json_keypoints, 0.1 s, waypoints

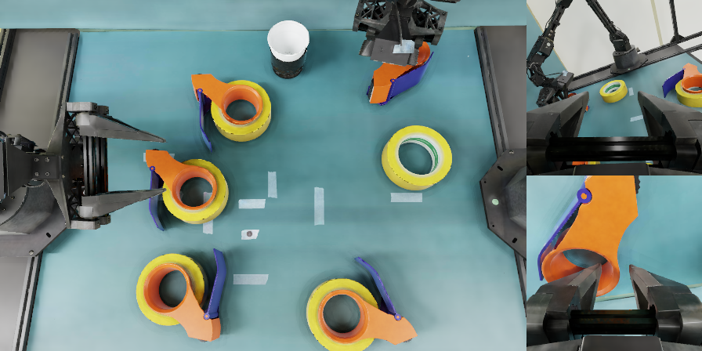R 312 -226 50, 4 -12 -99, 29 95 -10, 30. L -2 152 257, 0 -100 0, -94 1 -34, 55. Camera -135 -4 679, 28 4 -96, 1 -100 -4
{"right": {"points": [306.9, -212.5, 168.9, 304.2, -250.4, 52.3, 318.9, -202.5, 47.3]}, "left": {"points": [-1.3, 271.6, 257.9, -37.2, 151.8, 244.7, 33.5, 151.4, 270.2]}}

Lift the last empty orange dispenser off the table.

{"right": {"points": [307.9, -213.6, 154.6, 309.0, -237.9, 36.7, 314.8, -218.9, 34.5]}, "left": {"points": [-0.5, 271.6, 258.3, -36.9, 152.0, 244.9, 33.3, 151.1, 270.1]}}
